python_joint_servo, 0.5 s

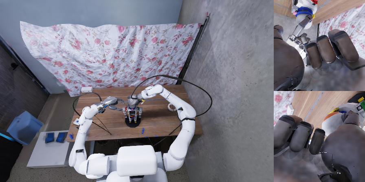R joints 29 -43 -72 -94 -44 61 20, 537 11 322, 48 1 -87, -6 -100 -4, 67, tips -53 -118 238, -56 -200 244, -20 -140 138, -1 -142 133, 16 -149 128. L joints 48 42 -8 -122 2 -10 -50, 470 105 385, -4 -58 -81, 95 -27 14, 46, tips -89 135 214, -89 194 219, -43 152 124, -25 150 119, -8 162 111. Camera -118 13 1284, 65 -4 -76, -6 -100 1
right.servo_j([0.508, -0.752, -1.259, -1.639, -0.770, 1.060, 0.355])
right.gripper.move(0.067)
right.move_thumb(-0.053, -0.118, 0.238)
right.move_index(-0.056, -0.200, 0.244)
right.move_middle(-0.020, -0.140, 0.138)
right.move_ring(-0.001, -0.142, 0.133)
right.move_little(0.016, -0.149, 0.128)
left.servo_j([0.832, 0.738, -0.137, -2.133, 0.032, -0.168, -0.873])
left.gripper.move(0.046)
left.move_thumb(-0.089, 0.135, 0.214)
left.move_index(-0.089, 0.194, 0.219)
left.move_middle(-0.043, 0.152, 0.124)
left.move_ring(-0.025, 0.150, 0.119)
left.move_little(-0.008, 0.162, 0.111)

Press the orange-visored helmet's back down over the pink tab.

right.servo_j([0.506, -0.760, -1.262, -1.664, -0.798, 1.043, 0.351])
right.gripper.move(0.025)
right.move_thumb(-0.053, -0.117, 0.238)
left.gripper.move(0.047)
